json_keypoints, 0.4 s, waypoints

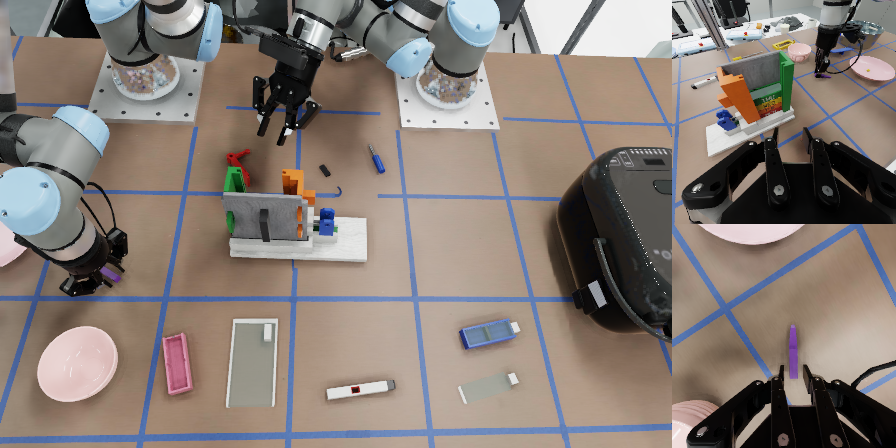R 512 -351 22, -6 -3 -100, -85 52 4, 32. L 283 -49 165, 63 -36 -69, -50 -87 0, 41. Camera 826 17 823, -47 7 -88, 2 100 7
{"right": {"points": [520.1, -347.7, 141.9, 534.3, -364.2, 21.1, 490.3, -337.4, 23.3]}, "left": {"points": [207.9, -5.7, 247.5, 268.0, -75.6, 164.9, 298.2, -23.1, 164.6]}}

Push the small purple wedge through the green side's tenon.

{"right": {"points": [518.3, -348.4, 137.1, 520.3, -357.1, 17.0, 503.3, -346.6, 17.6]}, "left": {"points": [207.7, -6.1, 247.4, 267.9, -76.5, 165.1, 298.1, -23.4, 164.6]}}
